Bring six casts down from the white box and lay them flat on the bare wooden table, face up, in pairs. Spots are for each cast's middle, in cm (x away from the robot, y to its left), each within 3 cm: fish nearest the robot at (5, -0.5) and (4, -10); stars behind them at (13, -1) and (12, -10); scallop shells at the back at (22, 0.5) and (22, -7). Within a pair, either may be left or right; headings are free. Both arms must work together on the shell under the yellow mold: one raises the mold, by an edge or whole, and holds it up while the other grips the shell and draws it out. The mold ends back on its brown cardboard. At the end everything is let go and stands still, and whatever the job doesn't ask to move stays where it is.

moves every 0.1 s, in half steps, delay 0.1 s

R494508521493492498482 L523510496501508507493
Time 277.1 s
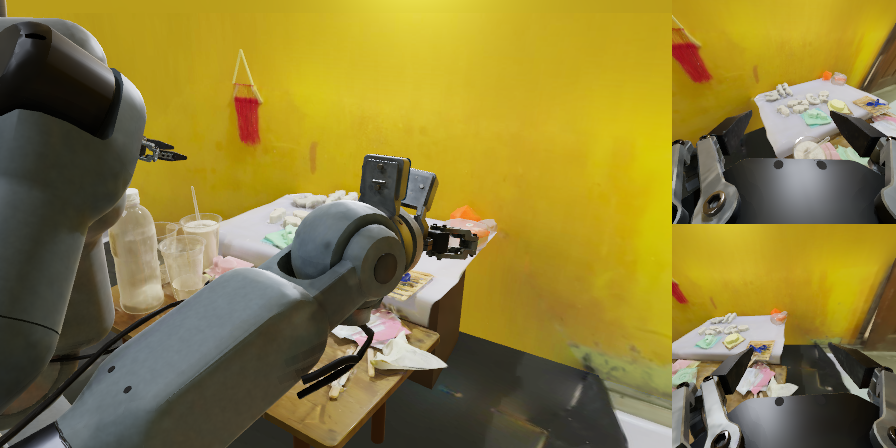C522 R536574422543529586589500455101e442582299 L418575534582528551552502415102e305585429

R490518540486484499482 L545520490500518516493
R486522554483478499488e608450469 L559524488501524520495e457450609
R488524559482476497500e623434467 L563526490503526521500e457434625
R486532557479476497500 L563534487503526524500
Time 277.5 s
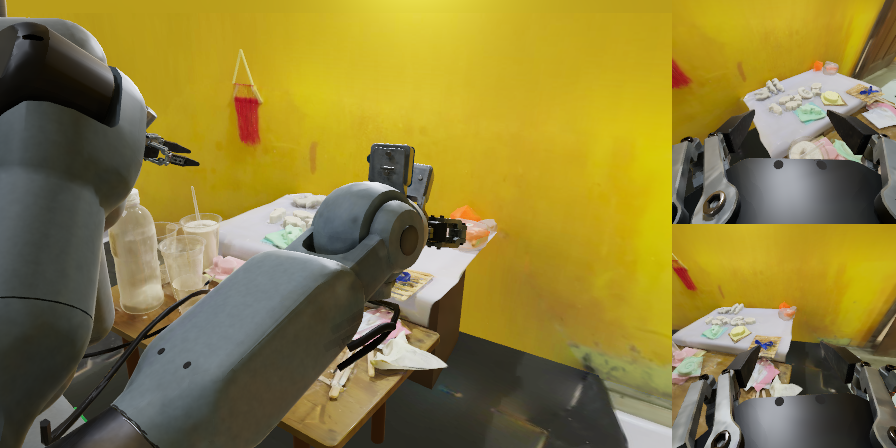C522 R533577431533536587594495467085e456576296 L427579532584536540540508409095e301579444

R488532559480478499500 L563532490501524523500
R488528559480478499500e627422506 L565530489501524523500e498418635
R489526557479478497500e635396509 L564530492503524521500e503394641
R491530556478478496500 L562532491503526524500
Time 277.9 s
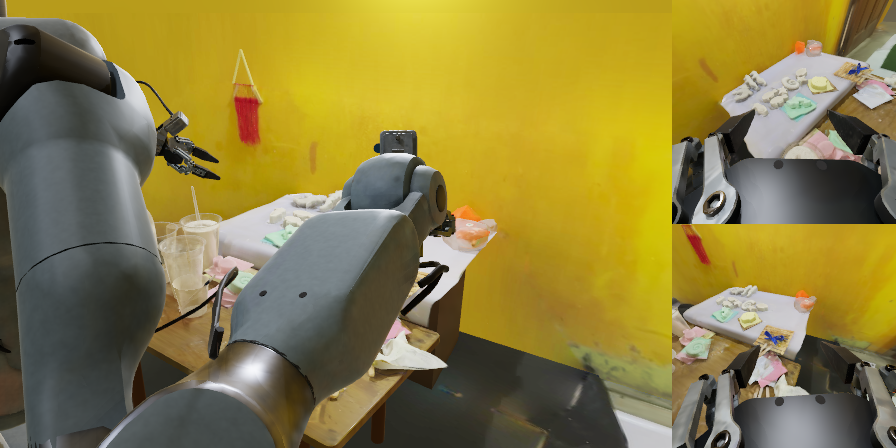C522 R530582443519548585598490484084e481563297 L440585529583550525521514403095e299565470

R489530557479476497500 L562532491501526523500
R492528558479476497500e608408557 L561528494503524521500
R493526556480478496500e583468571 L560530493503524524500e578486586
R496528556480478496500 L566524493503526521500e585466588
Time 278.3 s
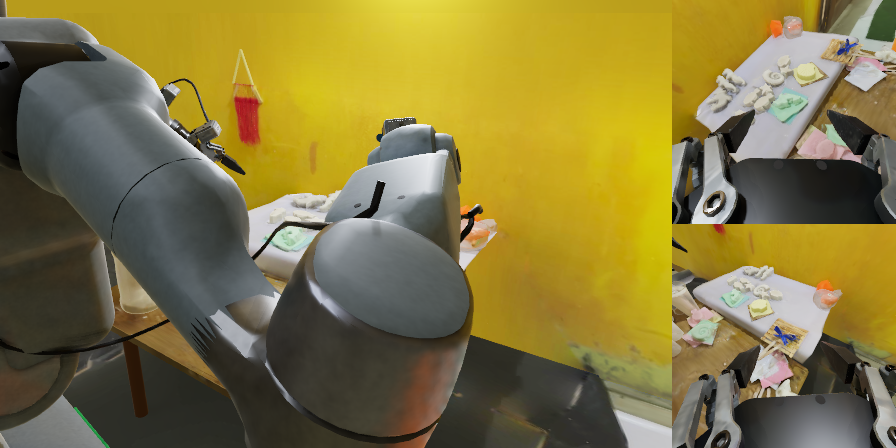C522 R526587454506559581599488501084e503546304 L451591527578562512502517401095e306552491

R489524563482478500500 L567522495503524521500
R493518562482478497500e575446589 L564526497504524523500
R496524556479476494500e570432593 L567526495504526523500
R494526561478476496500 L565526499504524523500
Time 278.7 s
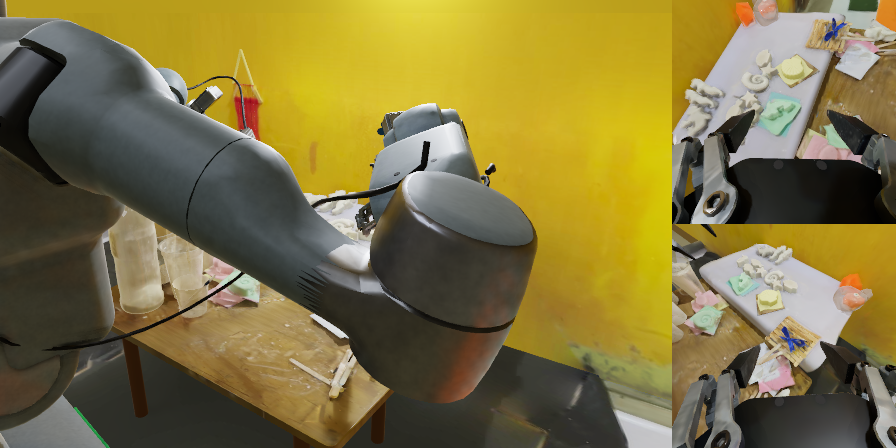C522 R523593467494571570597487521084e517543324 L466598523567575498479516404095e327543509

R496524559479478497500 L562526501504524523500
R499524557480478496500 L562526501504524523500
R500526555480478496500 L562526501503522521500
R497524558479480497500e522466613 L562526499503522521500
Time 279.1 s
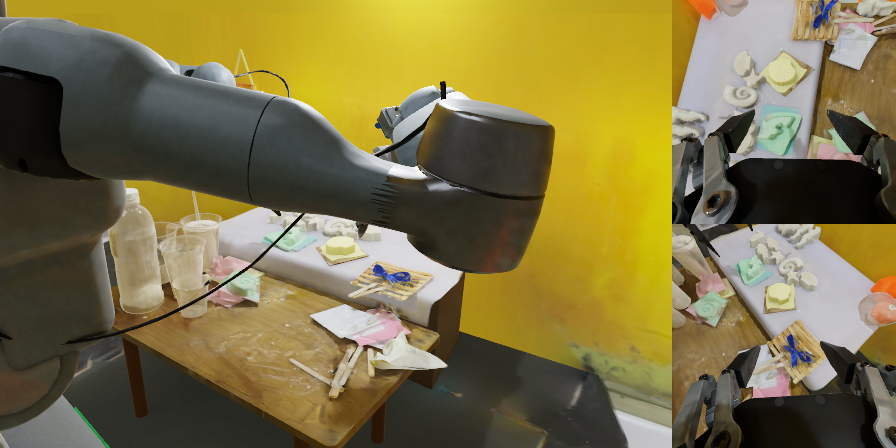C522 R520599479483580557591490541084e527534345 L479603521552585488458513410095e350535519

R499522557480482496500 L559526501503522521500e624456511
R505514536489488496500 L536514505502512514500e579458505
R505514527490490498500 L529512512503510513500
R504516529489490499500e500464567 L532516504502512511500
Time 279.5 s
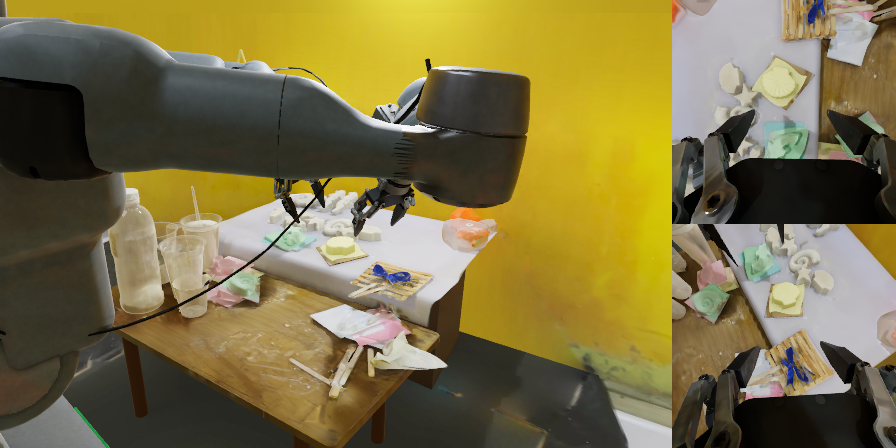C522 R518603488478587545585494552084e530529364 L489608519538591483445508417095e372529521

R496512535490488498500e497460569 L537514497502512511500
R508510522492492497500 L524510506502508509500
R506508516493494498500 L521506506501506507500
R503508513493496498500 L517506504501506507500e543476492
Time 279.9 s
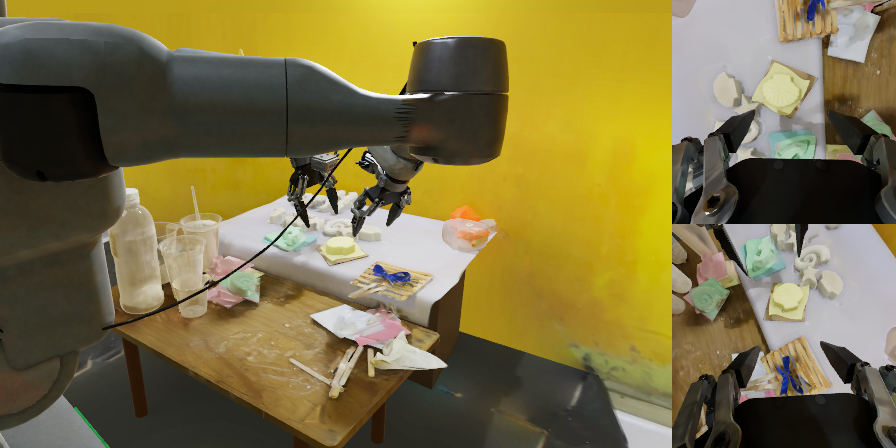C522 R517605494476589538581497559084e529524376 L495611518530593480437504422095e384527520

R502506514496496498500e494474532 L517506504502506506500e539474490
R501504513497496500500e494472529 L512504508502504506500
R506504510495496497500 L511506504501504504500
R504506510496496498500 L514504501501504504500
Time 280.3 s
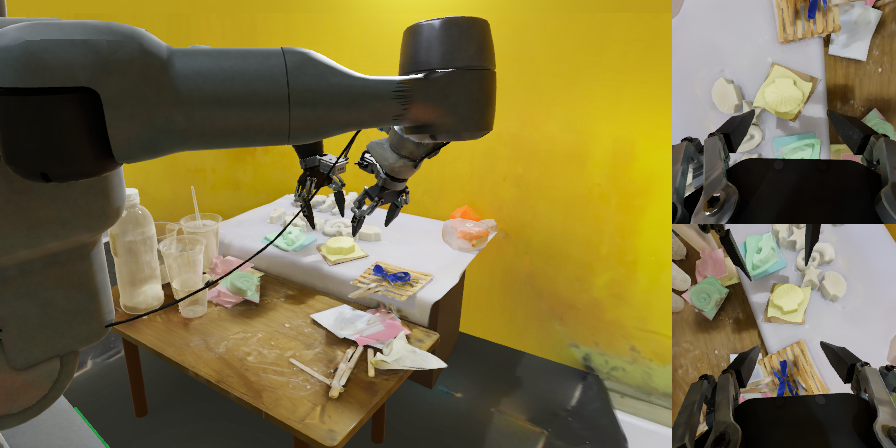C522 R517606496475591534578499562084e528521382 L498612518525595480434502425095e392524518

R502506511496496498500 L513504499501504504500
R504504505e496486517 L510502502
Re498486507 L501500504e506488498
R506498500 Le502488499
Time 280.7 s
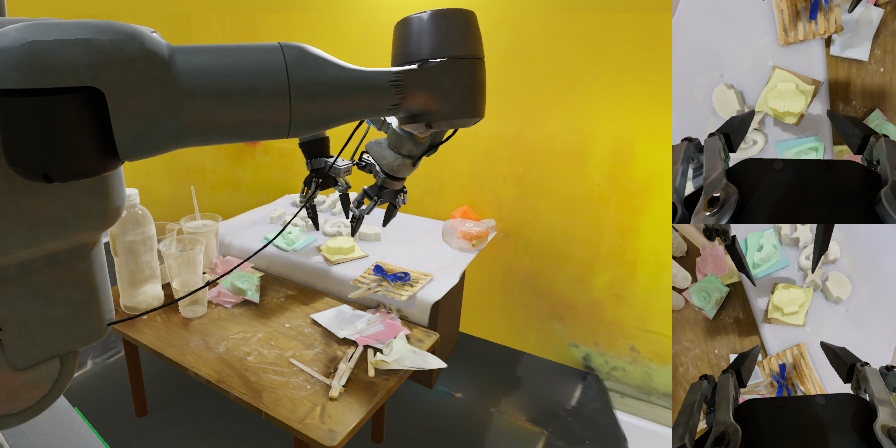C522 R516607498474592531577500564084e527519387 L500613518523595479432500426095e396523516

R503500500
hold
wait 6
L506514495
L513528491
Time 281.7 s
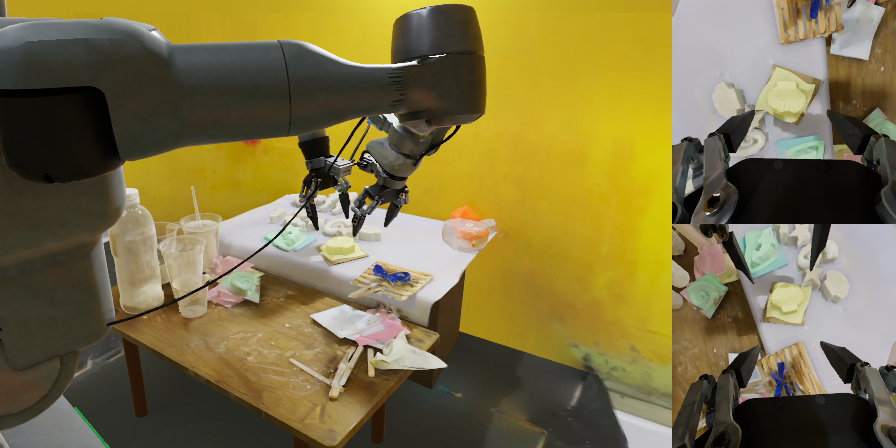C522 R517607498475592531577500564084e527518387 L500613518523595480432501426095e397522516

L511540488
L506542492
Re498480504 L506540495
Re497476505 L505538493
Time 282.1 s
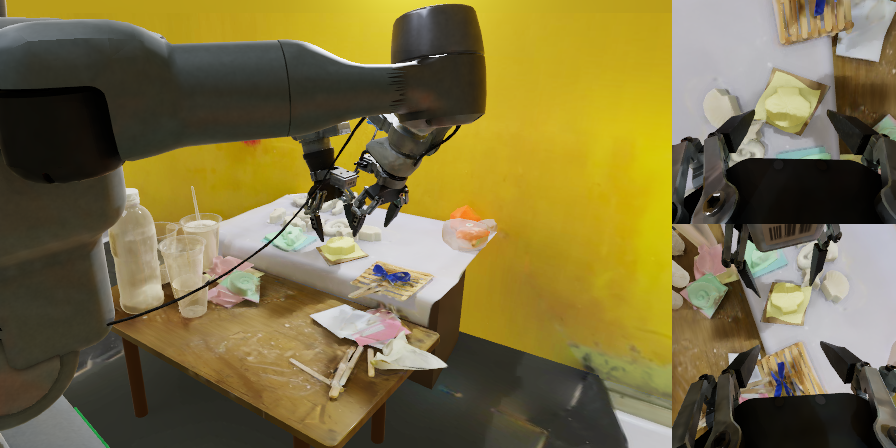C522 R517607498474592531577500564084e527518387 L503619516523595480432501427095e400525515

R504500499 L502524496498500501460
L497510500498500501460
L497502503500500500460
L498502501500500500460
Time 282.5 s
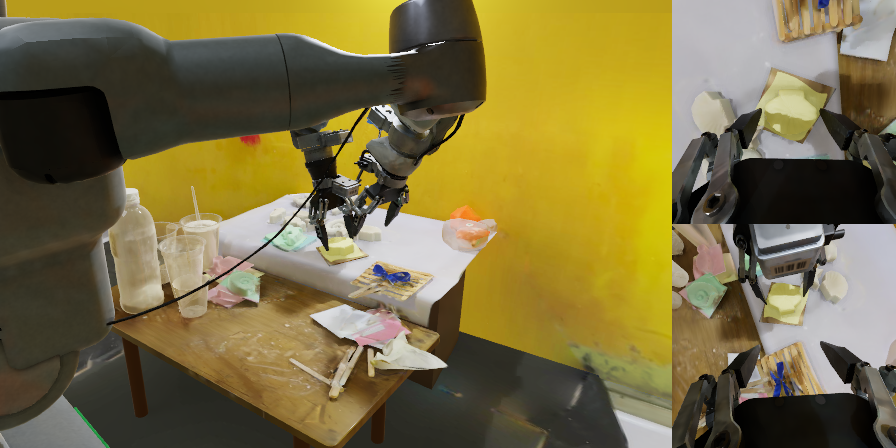C522 R517607498475592531577499564084e526516388 L504623515523595479432501427079e401527514

Re497474505 L497480503500500500460
Re495472507 L497458503500500500460e495466504
R493500514 L488446513493500492490e469466514
R478504530 L477450525489500488490
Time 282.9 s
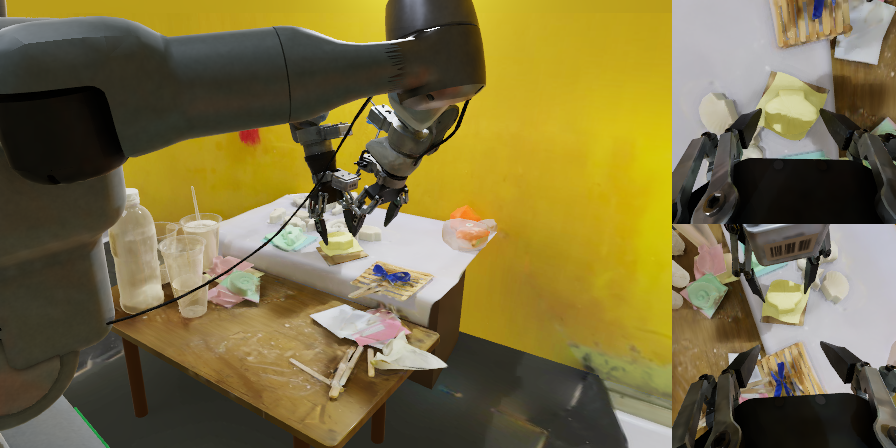C522 R517607498475592531577499564084e525513389 L504618515524594478431500427079e399525515

R465508542 L458468540484498482490
R467510542 L458474534480500477490
R478508527 L469492525485498486490
R483510520e488484523 L475496517488498489490
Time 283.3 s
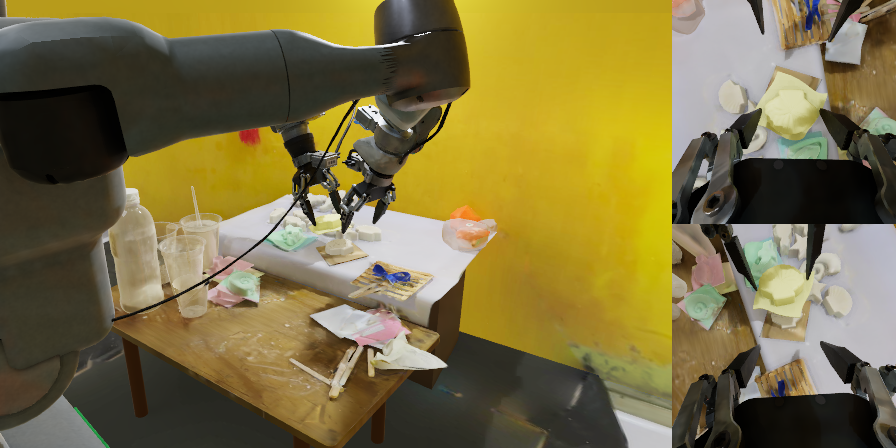C522 R511608506475592531577499564084e523514396 L496611522536588468432501427079e386524520

R484514522503500500500e487482527 L476490513487500485490
R484514522 L470494526487498488490
R492510515 L478496517491500492490
R492508512 L485494513493500492490
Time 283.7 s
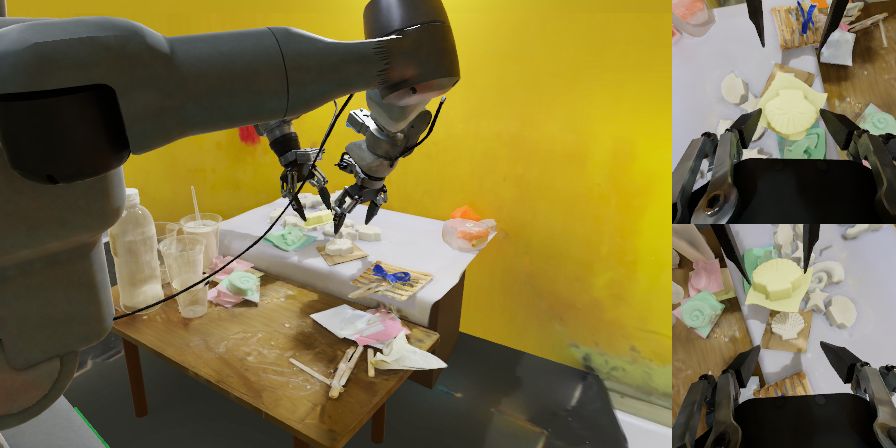C522 R507610510475591532576499565084e521514400 L492610525543581461432501427079e378527521

R494510511 L486494512493498492490
R494508511e489486518 L486498512493498495490
R492506509e489482518 L487498509493500495490
R498506507 L488496511495500494490
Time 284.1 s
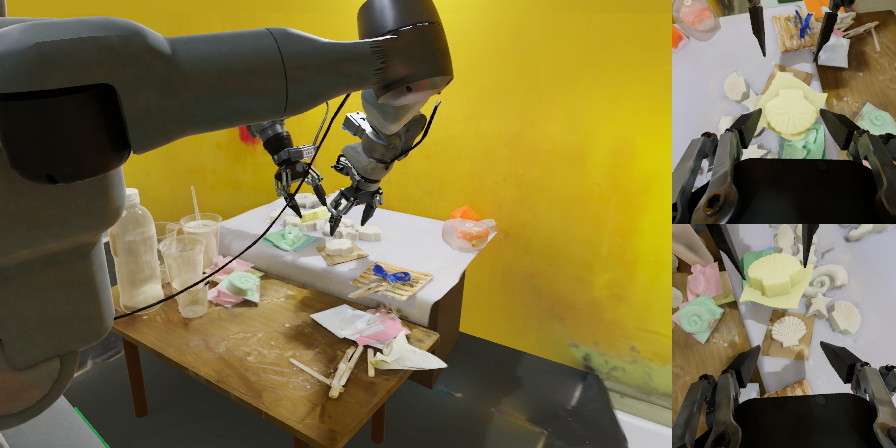C522 R505612512474591532577499564084e520514403 L489608527547577457432501427079e375529521

R499504508 L485498513495498494490
R498504507 L489498509496498495490
R498504504 L494500505
hold
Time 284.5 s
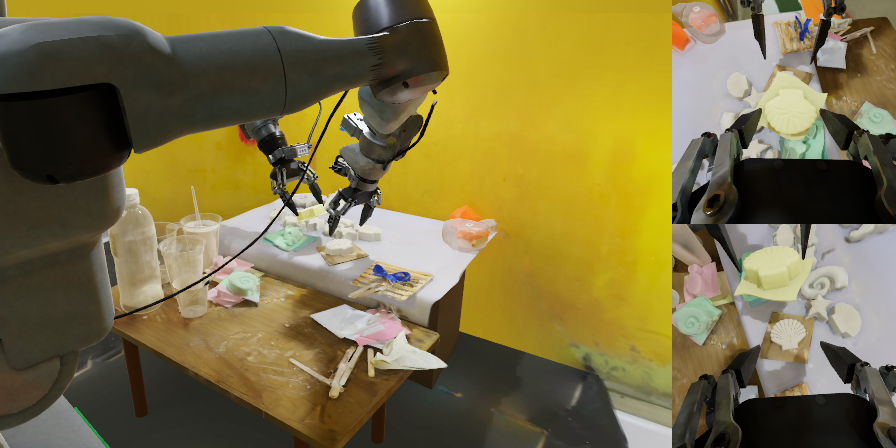C522 R505613513475591532576499564084e519513404 L487608529550575456432502426079e373530521

hold
hold
R497516505
R494528511
R488538511
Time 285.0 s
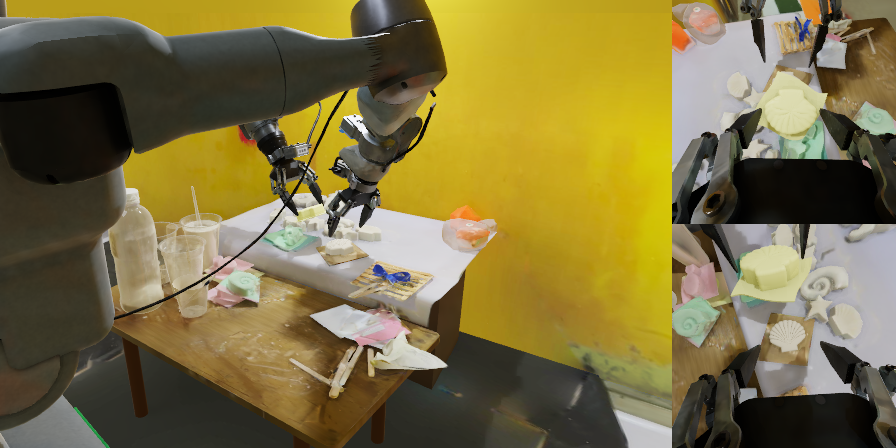C522 R504615514475591532577498564084e518514406 L487608529550574456432501426079e373530521

R489542509498500501500
R489538509
R492536509
R497522505498500501460
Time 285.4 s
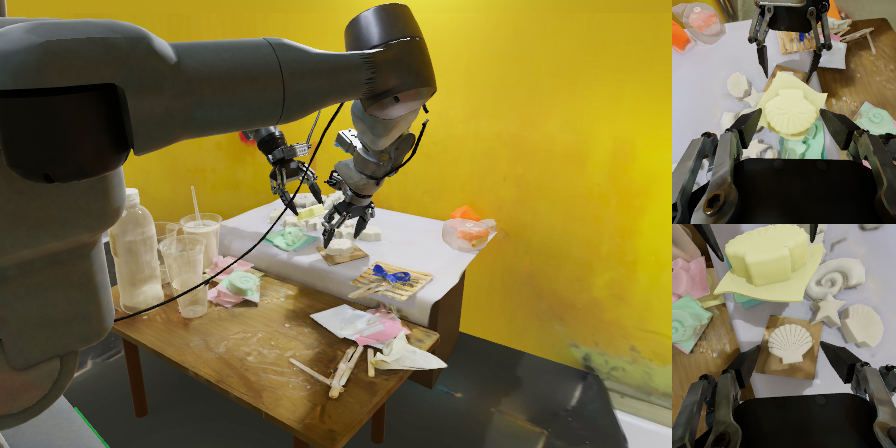C522 R502622517474591532576499564084e517519409 L487608529550574455432501426079e372530521

R500508500498500501460
R503500500500500500460
R502500499500500500460
R508474493500500500460
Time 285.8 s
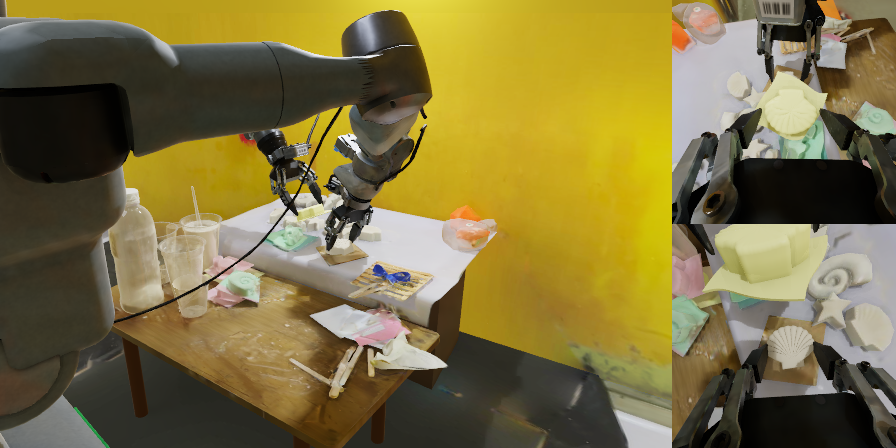C522 R501624517474591531576500565060e516520410 L487608529550574455432501426079e372530521

R511448488500500500460
R514432488
R511434488
R502460493
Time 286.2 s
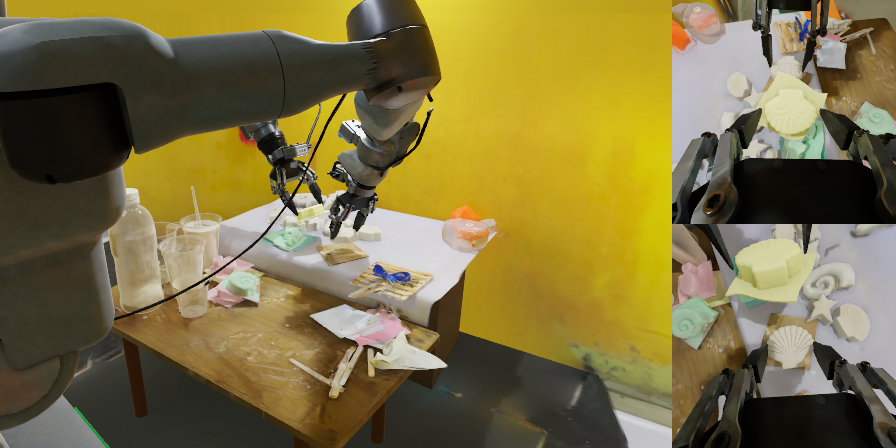C522 R504615514474592531576500564060e518515407 L487608529550574455432501426079e372530521

R500484500
R496498498
hold
hold
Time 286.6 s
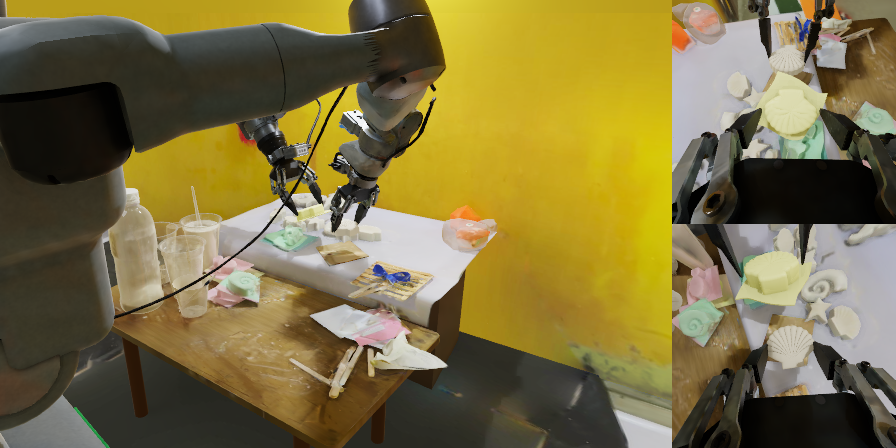C522 R504612514474591531576500565060e518512406 L487608529550574455432501426079e372530521

hold
hold
hold
R484500488500504500490
R466500474500508500490
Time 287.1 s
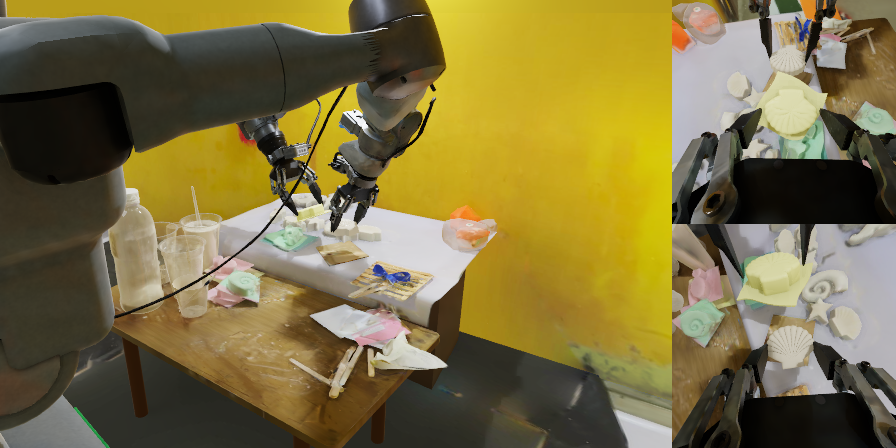C522 R504612513474591531577500564060e519512405 L487608529550574455432501426079e372530521

R447500464501510502490
R439500460501512502490
R436504457500512500490e511480467 L517510486508500509490
R435508459500512500490e507478475 L532518472516500518490
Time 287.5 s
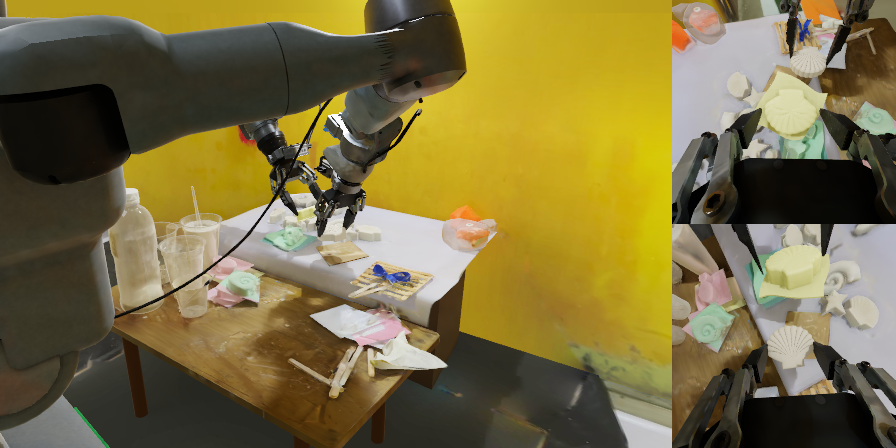C522 R496612507478591534583500555060e523512397 L487608530549576457433501426079e374530521

R444514454499512498490 L550516451521504524490
R446520454498512501490 L553518451522504526490
R442528461500510503490e505502488 L553520454525502526490
R445534461500508500490e502498496 L550524459525500526490
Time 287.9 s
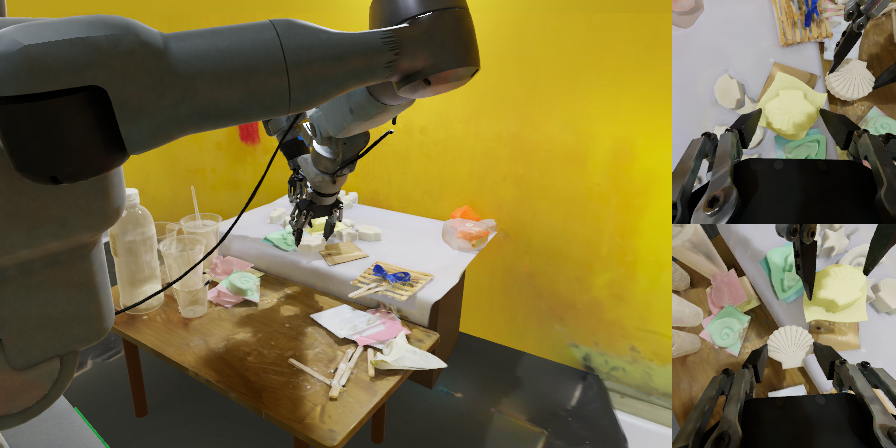C522 R485615499481591536589500546060e524511391 L496613521534588468433500426079e386526519

R457544463499508498490 L536528468519502518490
R458548467498510501490 L525534483512502511490
R462556472498512501490e498514513 L507540502507500508490
R465554478501512502490e494506521 L503544500
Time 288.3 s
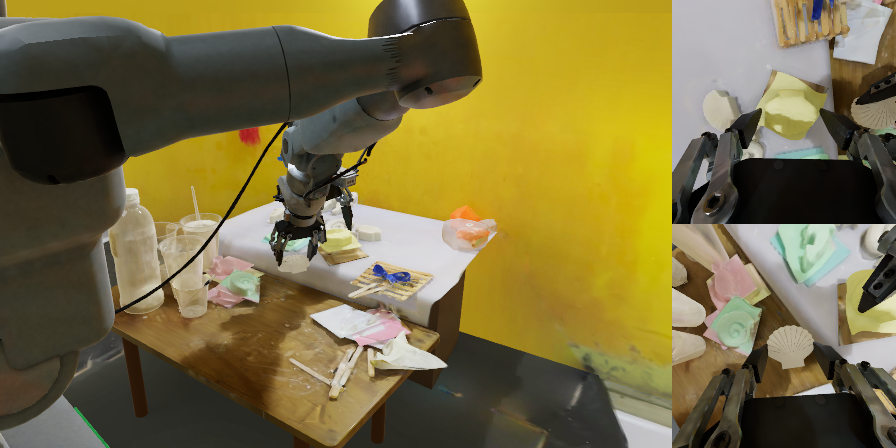C522 R478623493484592537592499540060e525513391 L503618516524595478432500426079e399524515

R480550483 L500528503501498502518
R488546486 L498510501502498499518
R493542495e490498528 L500502500502500499515
R499540498e486490533 L499502498500502500505
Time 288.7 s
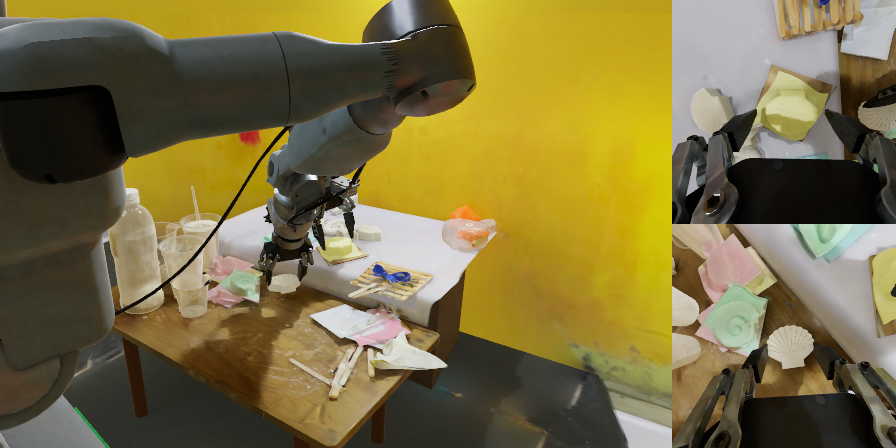C522 R473633489485591539594500535060e524515394 L503623516523595479433500426093e401526515

R504522499499500498515 L502484499
R504508499499500498515 L502468499
R500500503500500500513 L498444507
R500500503500500500505e487472519 L490434516
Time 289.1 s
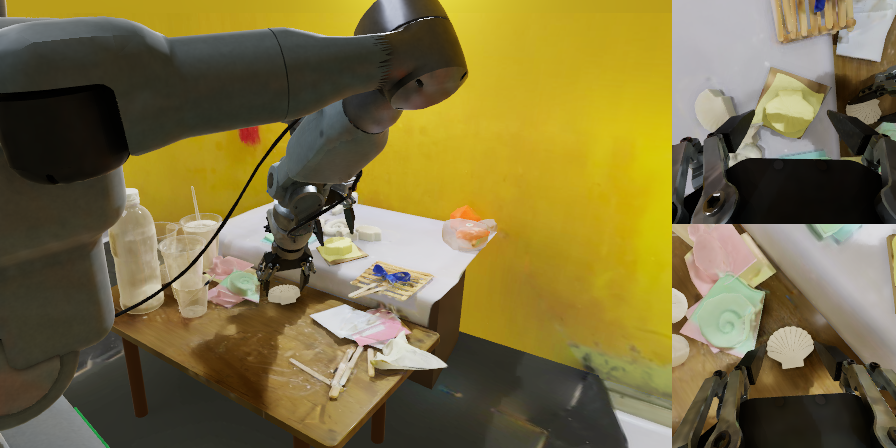C522 R473637489486591538594500535072e522513398 L503619516522595479432500427095e400524515

R500474503e488452513 L487448525
R504448502 L484466524
R507434505 L477488528503502503460
R511430509 L472498535505504503460
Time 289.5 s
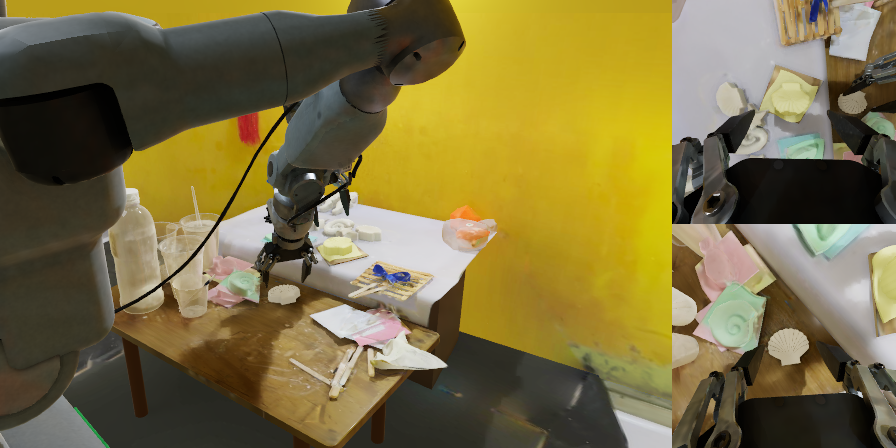C522 R474631489486592538594500535074e521506398 L499611520522595479432500427091e397519516

R513436512e486436493 L475502532505504503465
R516442512e480436499 L467502542505504506483e496480501
R522450510 L461502553508506506494e496480501
R532470525504512499512 L456502565509506508500
